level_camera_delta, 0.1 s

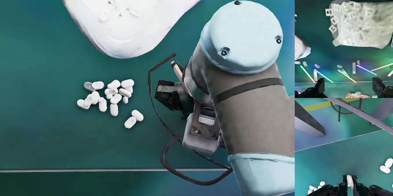R 136 756 187, 0 100 -1, -97 0 24, 11. L -320 372 276, 0 88 47, -100 0 -1, 87. Camera 790, 8 96 27, 100 -9 0

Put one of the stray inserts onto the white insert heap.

R479500498501483500489
